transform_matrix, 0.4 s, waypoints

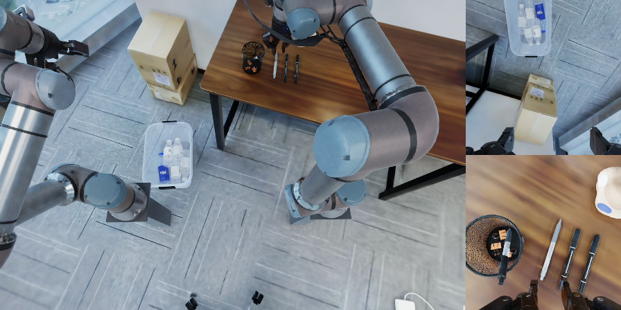R 503 -195 142, 7 -5 -100, 16 -98 6, 30. L 378 472 267, 49 0 -87, -1 100 -1, 87. Camera -201 -16 909, 35 0 -94, -1 -100 0
right matrix: 0.984 0.161 0.071 0.503 0.164 -0.985 -0.053 -0.195 0.062 0.064 -0.996 0.142; gripper: 0.030
left matrix: -0.873 -0.014 0.487 0.378 -0.015 1.000 0.002 0.472 -0.487 -0.006 -0.873 0.267; gripper: 0.087

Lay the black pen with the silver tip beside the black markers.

right matrix: 0.899 0.380 -0.221 0.517 0.357 -0.924 -0.136 -0.125 -0.255 0.043 -0.966 0.156
left gripper: 0.088
